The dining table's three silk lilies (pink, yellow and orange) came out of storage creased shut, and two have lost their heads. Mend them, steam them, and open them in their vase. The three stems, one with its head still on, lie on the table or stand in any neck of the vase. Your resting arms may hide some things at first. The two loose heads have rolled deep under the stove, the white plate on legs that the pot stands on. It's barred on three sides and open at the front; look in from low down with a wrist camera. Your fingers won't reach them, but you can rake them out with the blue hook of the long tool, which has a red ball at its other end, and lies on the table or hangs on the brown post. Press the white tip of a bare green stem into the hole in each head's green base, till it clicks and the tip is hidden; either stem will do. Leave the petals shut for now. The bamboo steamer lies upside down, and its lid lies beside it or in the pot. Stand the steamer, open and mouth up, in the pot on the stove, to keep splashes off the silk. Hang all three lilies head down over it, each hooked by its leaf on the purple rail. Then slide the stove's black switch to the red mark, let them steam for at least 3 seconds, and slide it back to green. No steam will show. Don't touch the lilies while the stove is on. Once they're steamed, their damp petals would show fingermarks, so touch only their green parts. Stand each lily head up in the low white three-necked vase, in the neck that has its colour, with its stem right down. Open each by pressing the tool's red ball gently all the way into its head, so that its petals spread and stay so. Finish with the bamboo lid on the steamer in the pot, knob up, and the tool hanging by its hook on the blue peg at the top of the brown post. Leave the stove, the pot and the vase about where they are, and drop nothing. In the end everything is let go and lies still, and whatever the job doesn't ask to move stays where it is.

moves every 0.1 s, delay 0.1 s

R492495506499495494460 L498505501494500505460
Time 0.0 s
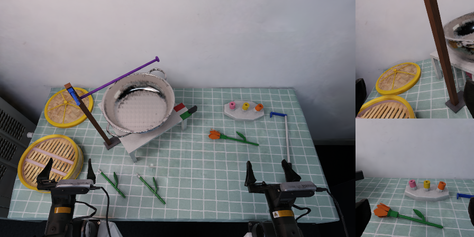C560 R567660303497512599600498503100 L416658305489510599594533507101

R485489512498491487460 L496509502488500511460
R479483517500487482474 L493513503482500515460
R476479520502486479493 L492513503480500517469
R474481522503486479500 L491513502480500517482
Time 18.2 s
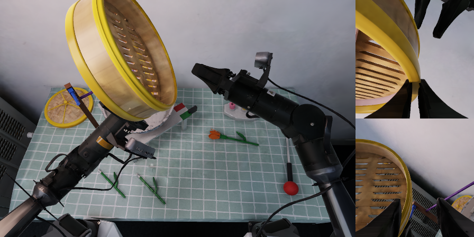C560 R509586331417497556535576556034 L484595324571460558544589507007

L509512494498504501494
L508510495498504501494
L508510494498504500494
L508511494498504500494
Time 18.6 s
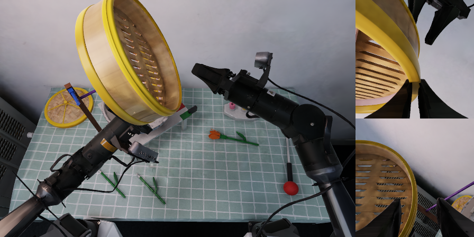C560 R509586331417497556535576556034 L487597322573461556544590504007

L506510495498503501494
L504507497
L502505498
L502505498
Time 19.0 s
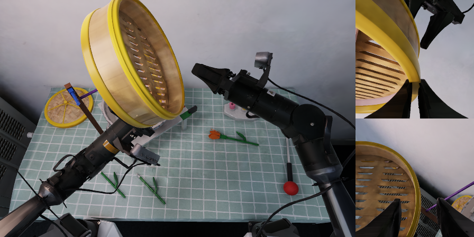C560 R509586331417497556535576555034 L488598321574462555545590502007

L501505498
L501505498
L501505499
L501503499
L500502499
hold
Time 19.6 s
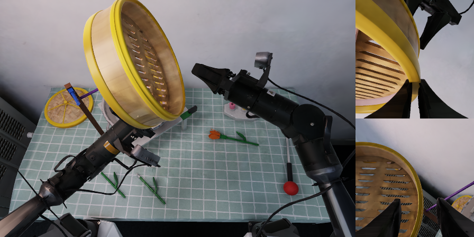C560 R509586331417497556535576555034 L489599321575463555544590501007

hold
hold
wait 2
R493500504499497497495
R487500508497494494495
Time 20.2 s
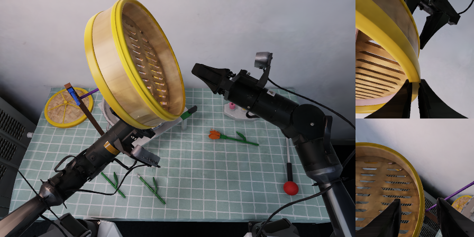C560 R509586332417498555535576555033 L489600321575463555544590500007

R488499507497494495500
R488500504498495496500
R488500502499496497500
R488499502500497498500
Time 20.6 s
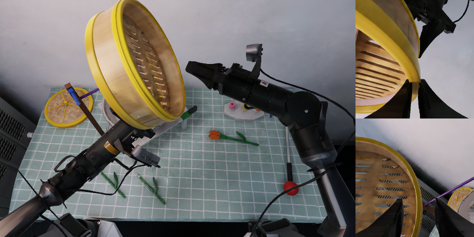C560 R506587334414504550535576555030 L489600321575463555544590500007

R490499500
R491499499
R491498500
R491498501
